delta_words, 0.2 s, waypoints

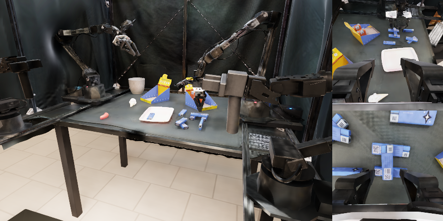R 171 296 920, 0 100 -1, 28 1 96, 45. L -166 43 1106, 76 58 -29, -31 -6 -95, 45. Camera 350, 0 32 95, 100 0 0

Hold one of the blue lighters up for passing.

R right 1 down 2 near 2 tipaway 0 open 1 L up 1 tipright 1 open 1
